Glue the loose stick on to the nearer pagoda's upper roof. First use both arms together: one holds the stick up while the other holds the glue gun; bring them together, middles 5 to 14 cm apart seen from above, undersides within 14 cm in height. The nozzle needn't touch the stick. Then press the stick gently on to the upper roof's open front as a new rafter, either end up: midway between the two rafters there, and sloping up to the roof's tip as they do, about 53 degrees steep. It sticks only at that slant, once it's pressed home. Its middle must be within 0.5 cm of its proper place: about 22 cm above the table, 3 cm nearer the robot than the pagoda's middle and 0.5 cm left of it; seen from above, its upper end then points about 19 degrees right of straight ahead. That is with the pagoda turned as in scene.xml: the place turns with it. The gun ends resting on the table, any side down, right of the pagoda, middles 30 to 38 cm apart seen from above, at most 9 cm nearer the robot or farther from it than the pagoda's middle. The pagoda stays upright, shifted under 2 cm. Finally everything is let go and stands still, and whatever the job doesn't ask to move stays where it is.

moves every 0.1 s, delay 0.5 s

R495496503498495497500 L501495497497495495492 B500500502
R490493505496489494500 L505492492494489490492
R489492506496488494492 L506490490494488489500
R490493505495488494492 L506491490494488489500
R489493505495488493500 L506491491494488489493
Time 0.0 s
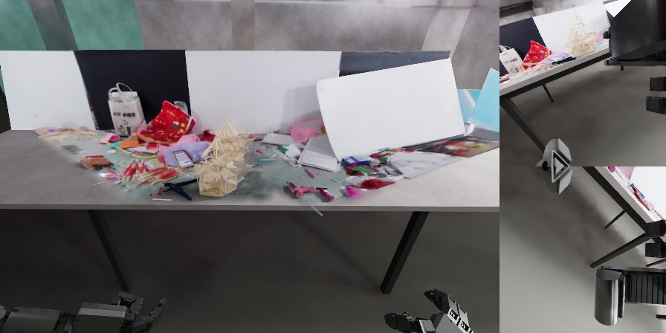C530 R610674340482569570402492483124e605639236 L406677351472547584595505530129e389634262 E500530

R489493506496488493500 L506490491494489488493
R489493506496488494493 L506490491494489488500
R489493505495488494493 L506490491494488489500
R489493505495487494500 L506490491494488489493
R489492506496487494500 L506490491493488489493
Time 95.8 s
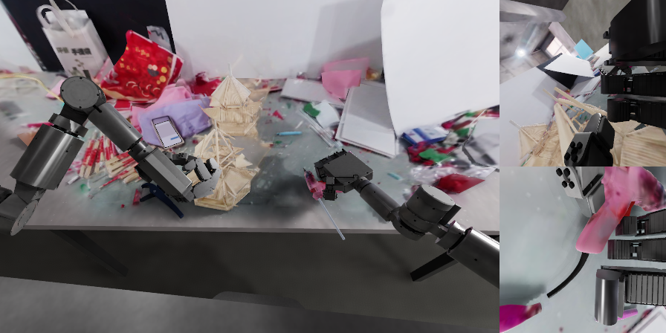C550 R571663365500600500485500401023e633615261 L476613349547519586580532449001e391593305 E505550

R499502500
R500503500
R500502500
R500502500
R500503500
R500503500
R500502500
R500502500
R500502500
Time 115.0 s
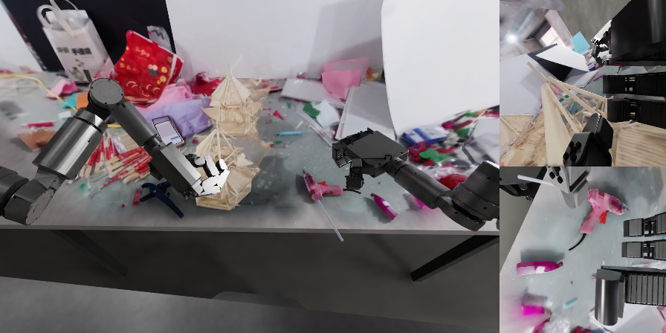C550 R578635357500600501485501401063e652599265 L479621354548534581579523443004e401588309 E505550

hold
L501501501
L500501502e500494502
Le500494502
L501500502
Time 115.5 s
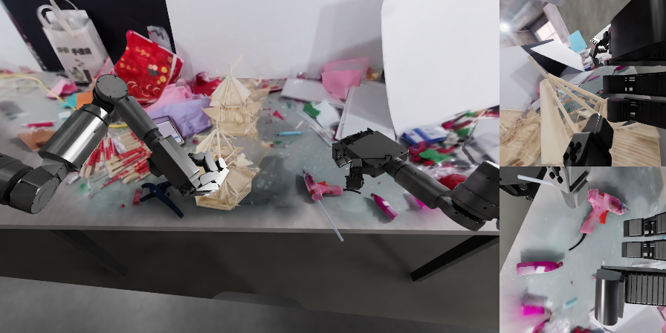C550 R578635357500600501485501401063e652599265 L479620354550541577578517440004e404584311 E505550

L501501502
L500501501
hold
hold
hold
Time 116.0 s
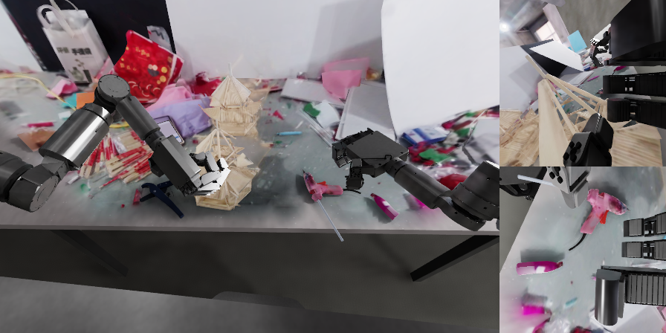C550 R578635357500600501485501401063e652599265 L480621354550541576578517440004e404583312 E505550

hold
L501500501
L501499501
hold
L501499500
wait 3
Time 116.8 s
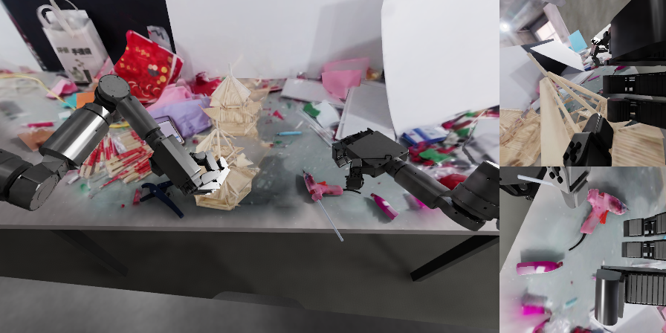C550 R578635357500600501485501401063e652599265 L480621355550541577578517440004e405583312 E505550

hold
hold
L500501500500500500496
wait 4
L500500500500500500507
hold
hold
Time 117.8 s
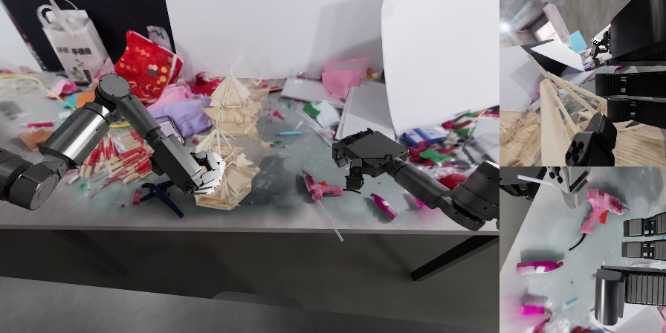C550 R578635357500600501485501401063e652599265 L480620355550541577578517440000e405582312 E505550

hold
hold
hold
L500500500498501502500
L499500499496502503500
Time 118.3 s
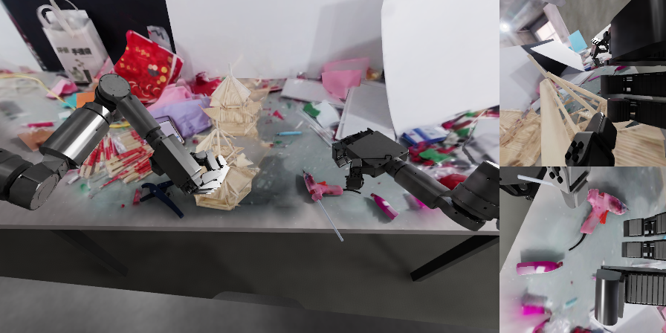C550 R578635357500600501485501401063e652599265 L480620355550541577578517440000e405582312 E505550

L499499499495502503500
L500500499495501503500
L500499498495501503500
L499499498495501503500
L500500500497501502500
L501501501
L501501501e503501500
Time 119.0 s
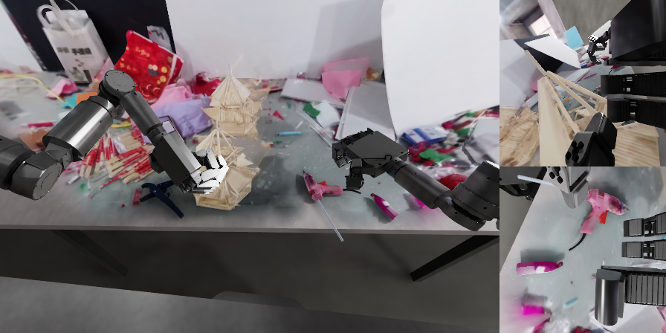C550 R578635357500600501485501401063e652599265 L480621355550548572576516437000e410575314 E505550

L501501502e502503500
L500503501
L500502501
hold
hold
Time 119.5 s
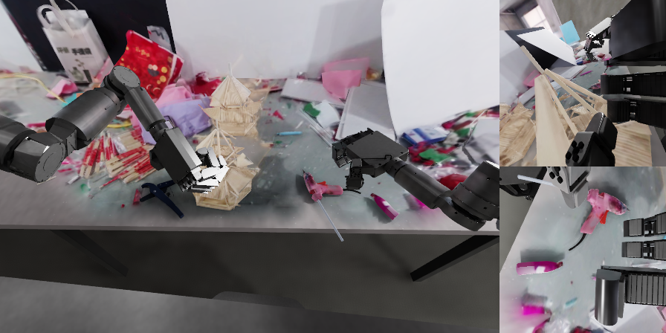C550 R578635357500600501485501401063e652599265 L480620355549552570575515435000e415568316 E505550

hold
hold
L500501501499500501500
L501502501498500502500
L501502501497501503500
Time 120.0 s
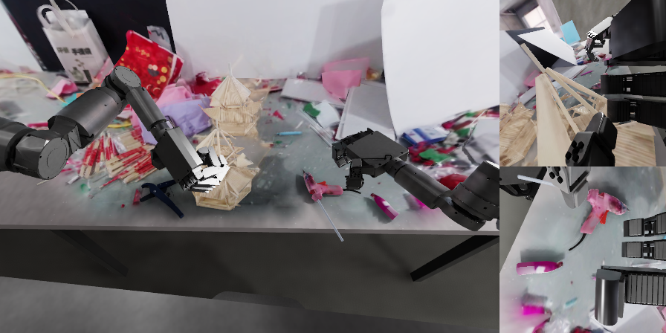C550 R578635357500600501485501401063e652599265 L481621355550552569575515435000e417567316 E505550

L501502501497501502500
L500503501497501501500
hold
hold
hold
hold
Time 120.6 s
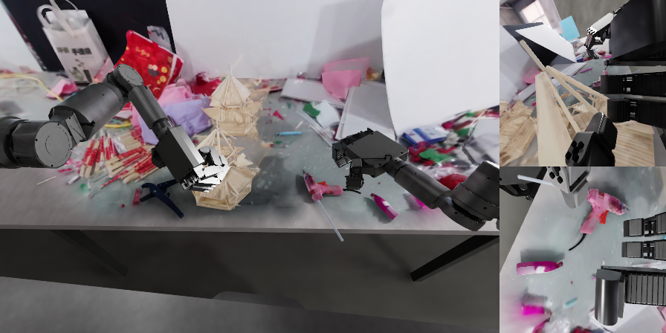C550 R578635357500600501485501401063e652599265 L481621356547556568575516435000e420564317 E505550

hold
hold
hold
hold
hold
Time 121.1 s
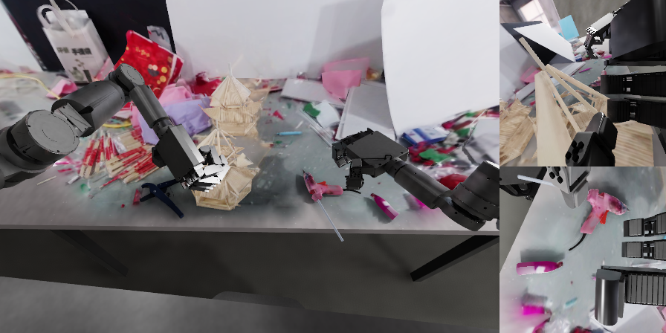C550 R578635357500600501485501401063e652599265 L481621356548556567574515435000e423564318 E505550

hold
L500501501
L500502501
L500502501
L500500500
hold
L500500500
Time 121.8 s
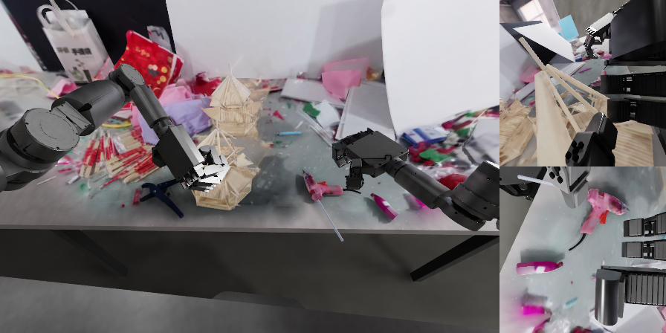C550 R578635357500600501485501401063e652599265 L481621356548556567574515434000e423563318 E505550

L500499501
hold
hold
hold
L499500500
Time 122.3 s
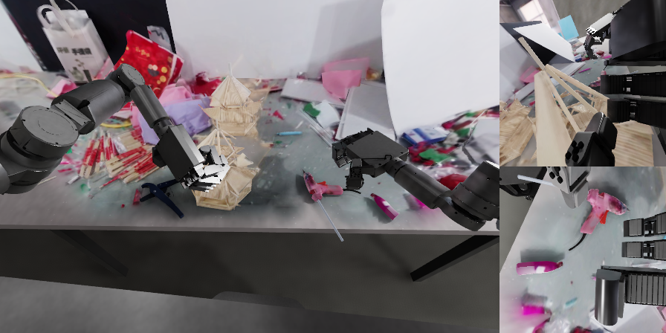C550 R578635357500600501485501401063e652599265 L481621356548557567574515434000e424563318 E505550

L499499499
L500498499
L499499499
hold
Le485484503
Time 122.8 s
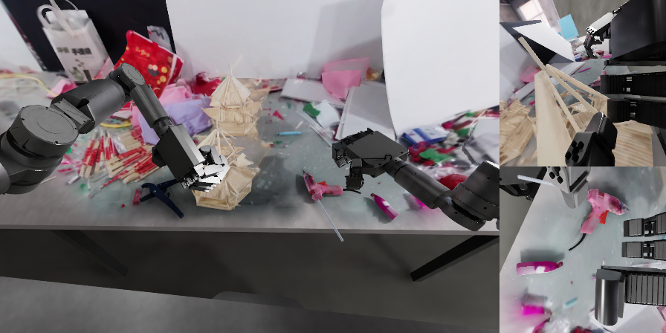C550 R578635357500600501485501401063e652599265 L481621356548557567574515434000e424563318 E505550

Le486484503
hold
hold
hold
hold
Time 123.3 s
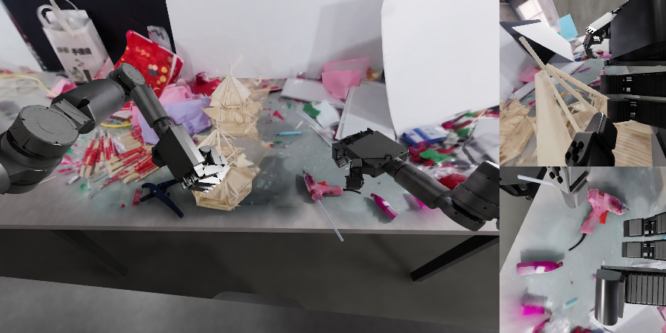C550 R578635357500600501485501401063e652599265 L481621355548557566574514434000e423562318 E505550

hold
L501500500501500499514e494495501
L500500500501500500508e494495501
hold
hold
hold
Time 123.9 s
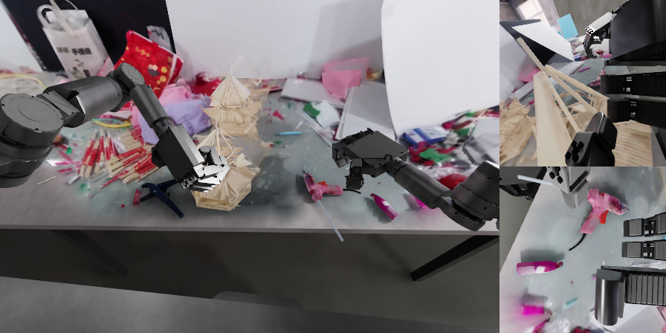C550 R578635357500600501485501401063e652599265 L481621355548557567574515434000e420558319 E505550

hold
hold
hold
hold
hold
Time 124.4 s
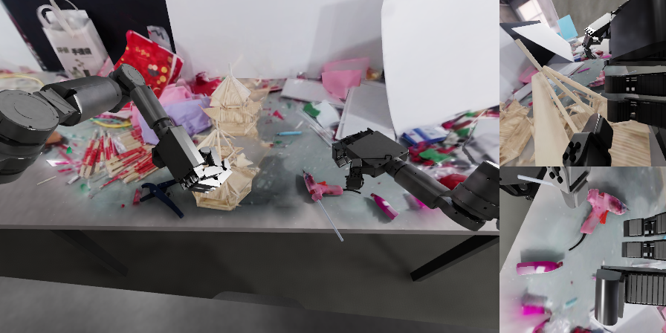C550 R578635357500600501485501401064e652599265 L481621355548557567574515434006e419557319 E505550

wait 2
L500500500500500500508
L500499500500500500508
L500499499500500499508
L500500499500500500506
L499500497500500500507
L498499495500500500505
L496498494500499500507
L495499493500500500506
L492498494500500500509
L490497493500500500508
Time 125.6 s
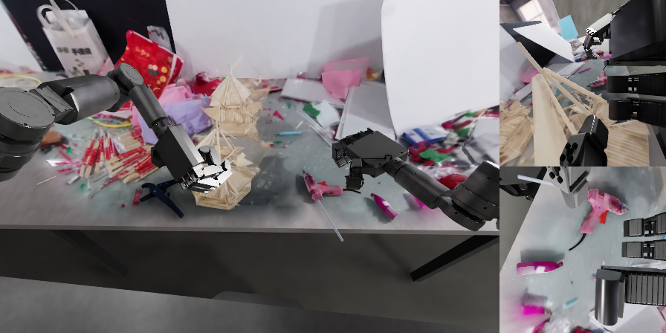C550 R578635357500600501485501401064e652599265 L481621354548557567574515434018e416555320 E505550

L489497493
L492499495
L493499496500500500509
L491498495500500500509
L491498495
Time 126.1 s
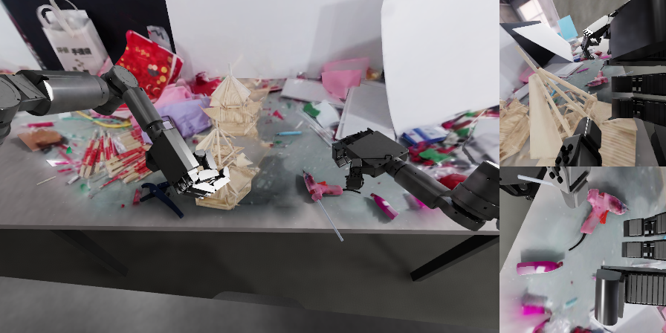C550 R578635357500600501485501401064e652599265 L477620351548557567574515434031e408549320 E505550

L492499496
L492499496
L493499496
L495499497
L495499498500500500510
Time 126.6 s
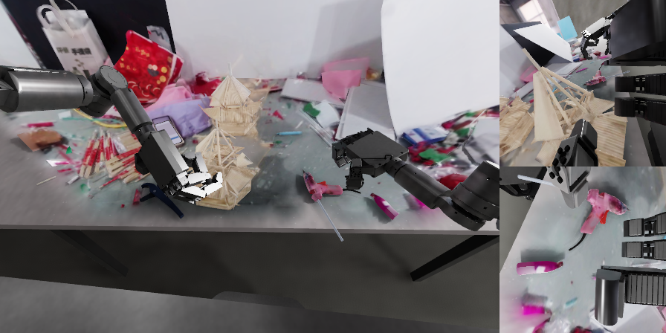C550 R578635357500600501485501401064e652599265 L473619348548557567574515434038e399547320 E505550

L495499498500500500510
L495499498500500500505
L496499497
L497500497
L497500498
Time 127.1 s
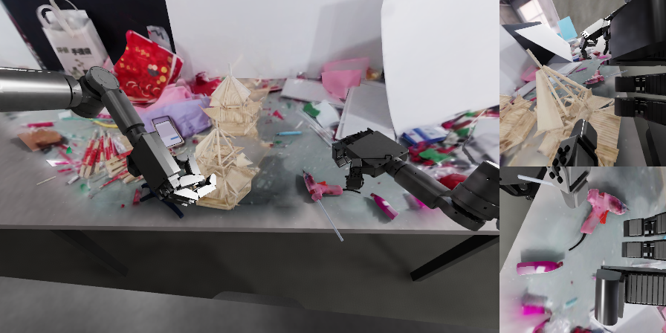C550 R578635357500600501485501401064e652599265 L469618346548557567574515434044e392547319 E505550

L497499499
L497500499
L497500498
L498500499
L498500499
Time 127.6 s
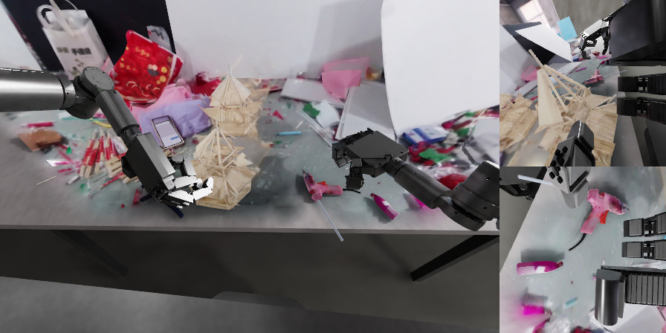C550 R578635357500600501485501401064e652599265 L467618344548557567574515434048e389546318 E505550

L498500499
L498500499
L498500499
L498500499
L498500499
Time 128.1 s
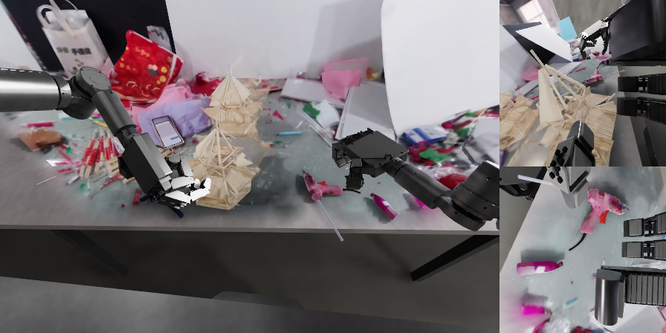C550 R578635357500600501485501401064e652599265 L466617344548557567574515434048e388546318 E505550

L498500499
L498500498
L498500498
hold
hold
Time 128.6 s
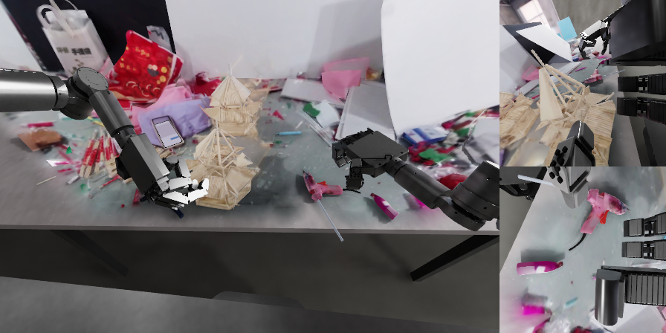C550 R578635357500600501485501401064e652599265 L465617343548557567574515434048e386546318 E505550

hold
hold
hold
hold
hold
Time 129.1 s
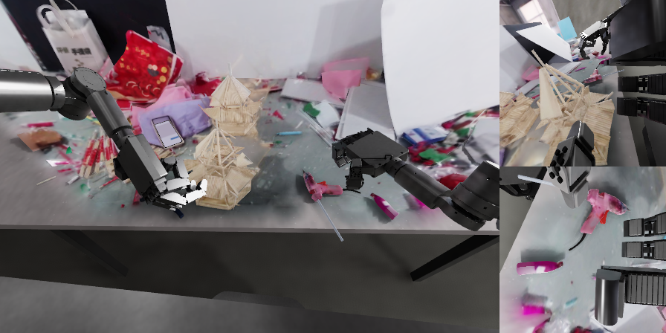C550 R578635357500600501485501401064e652599265 L464617343548557567574515434048e385546317 E505550

hold
hold
hold
hold
hold
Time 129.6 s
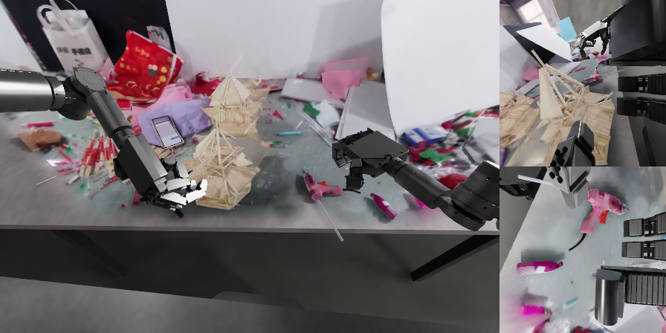C550 R578635357500600501485501401064e652599265 L464617343548557567574515434048e385546317 E505550

hold
hold
hold
hold
hold
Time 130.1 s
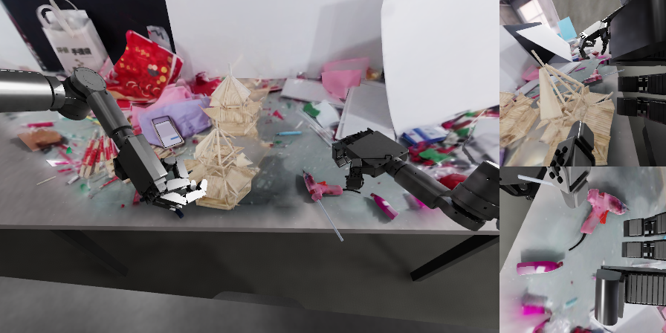C550 R578635357500600501485501401064e652599265 L464617343548557567574515434048e385546317 E505550

done
